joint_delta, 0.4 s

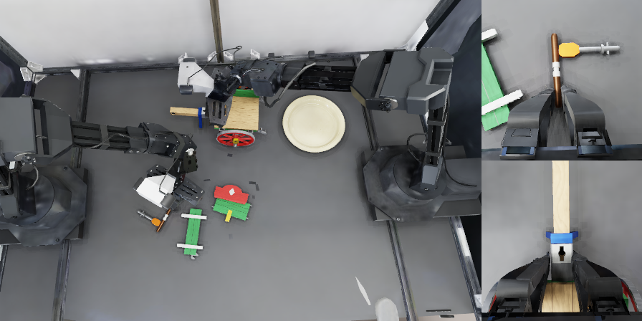R joints -27 29 -2 15 38 -31, 222 39 68, 5 45 -89, 99 -11 0, 22. L joints 11 27 21 -27 74 150, -23 152 14, -52 33 -79, 55 84 0, 7. Camera -162 -30 810, 31 -1 -95, -6 -100 -1

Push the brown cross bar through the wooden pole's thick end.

R500500500500500500478 L501476505499509486493
